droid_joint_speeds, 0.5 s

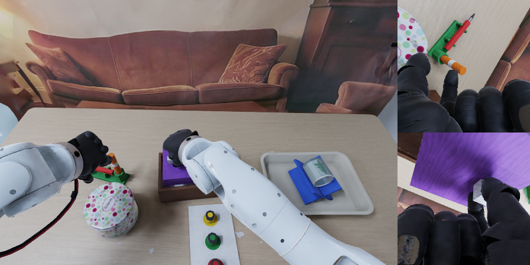R joints -61 -79 43 -87 -73 9 35, 512 60 122, -4 50 -86, -99 -11 -2, 12, tips 14 -136 185, 8 -159 186, -6 -136 119, 4 -134 105, 26 -135 103. L joints 70 -25 -53 -123 69 -6 -48, 439 266 178, -3 16 -99, 96 -27 -7, 37, tips 11 129 194, 16 178 192, -1 143 106, 14 142 90, 39 133 86. Camera 89 -14 686, 69 0 -73, -1 -100 -1

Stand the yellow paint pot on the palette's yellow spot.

[-0.03, 0.00, -0.01, 0.01, -0.01, 0.03, -0.01, 1.00, 0.000, 0.000, 0.000, 0.000, 0.000, 0.000, 0.000, 0.000, 0.000, 0.000, 0.000, 0.000, 0.000, 0.000, 0.000, 0.00, 0.00, 0.00, 0.00, 0.00, 0.00, 0.00, 0.58, 0.000, 0.000, 0.000, 0.000, 0.000, 0.000, 0.000, 0.000, 0.000, 0.000, 0.000, 0.000, 0.000, 0.000, 0.000]
